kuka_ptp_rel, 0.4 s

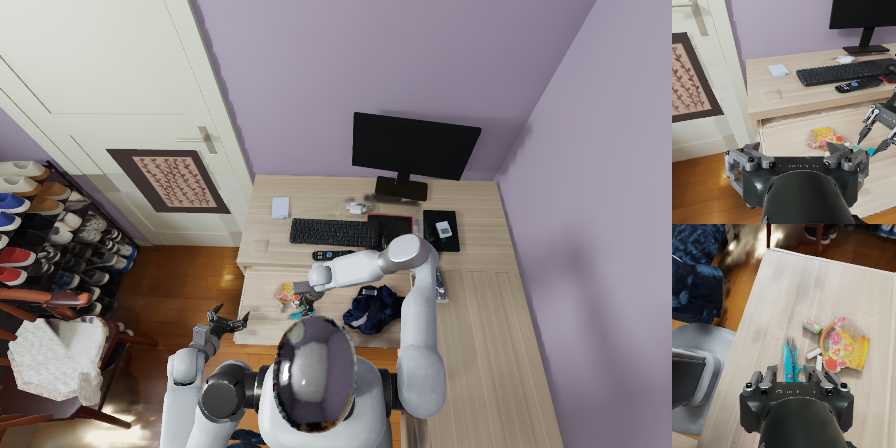R joints 25 87 -99 91 70 -29 -18, 344 131 56, -9 35 -93, 97 24 0, 40. L joints 128 -72 -75 -137 -28 31 30, 305 346 202, 80 -20 -57, -25 -97 -2, 102. Camera -100 -45 1422, 53 3 -85, 2 -100 -2

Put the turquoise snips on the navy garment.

R: PTP_REL {A1 -1.33, A2 0.74, A3 -0.32, A4 -1.31, A5 -0.35, A6 0.34, A7 0.30}
R: GRIP(39.8)
